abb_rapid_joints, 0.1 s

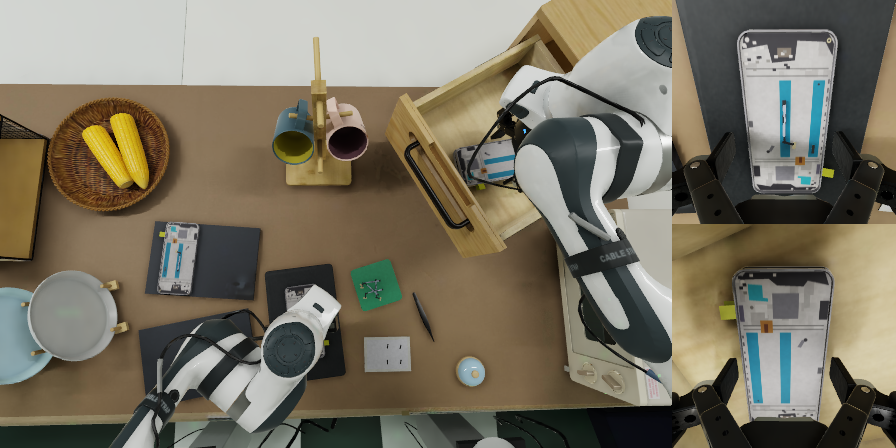R joints -2 28 10 -72 -4 98 -91, 690 -311 220, -1 1 -100, 99 16 -1, 88. L joints -29 2 -14 -137 -1 138 -45, 376 75 25, -1 0 -100, 10 -99 0, 87. Camera 468 28 873, 16 -4 -99, -2 -100 3
T_ROB_R: MoveAbsJ [-2.3,27.8,9.9,-71.7,-3.7,98.4,-91.1], vmax, fine, tool0;
T_ROB_R: g_MoveTo 87.6;
T_ROB_L: MoveAbsJ [-28.8,1.8,-14.1,-137.0,-0.6,137.6,-45.3], vmax, fine, tool0;
T_ROB_L: g_MoveTo 87.4;

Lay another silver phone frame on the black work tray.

T_ROB_R: g_MoveTo 85.5;
T_ROB_L: MoveAbsJ [-28.8,3.6,-14.1,-137.2,0.3,140.3,-46.0], vmax, fine, tool0;
